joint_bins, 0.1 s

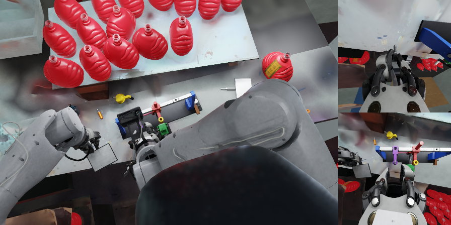R joints 30 -102 -43 -104 112 42 -47, 401 63 186, 67 7 -74, 12 -99 1, 30. L joints 13 -42 2 -86 -19 44 -55, 424 239 98, 0 -12 -99, 21 -97 11, 9. Camera 163 35 1042, 31 -8 -95, -26 -97 0

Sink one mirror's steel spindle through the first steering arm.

128 128 128 128 128 128 128 64 137 136 117 118 117 134 143 0
